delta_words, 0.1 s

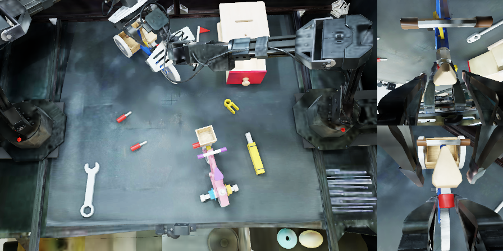R -100 780 494, -49 70 52, 73 0 69, 21. L -118 747 512, 35 87 -34, 71 -1 70, 53. Camera 914, -1 95 30, 100 1 0

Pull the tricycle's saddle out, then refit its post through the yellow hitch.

R close 21 L left 1 up 1 tipaway 0 open 1
